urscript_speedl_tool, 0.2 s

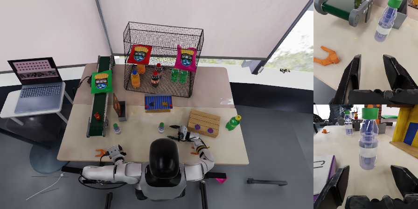R 104 1088 444, -95 14 29, 29 -1 96, 65. L -228 1051 324, -35 46 81, 89 -11 44, 34. Camera 1126, 2 86 51, 100 -2 0

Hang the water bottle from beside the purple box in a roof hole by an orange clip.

speedl(in_tool([0.000, 0.002, -0.003, 0.00, 0.00, 0.00]), a=5) # right
rq_move(48) # right
speedl(in_tool([-0.036, -0.076, -0.014, 0.40, -0.10, -0.15]), a=5) # left
rq_move(147) # left
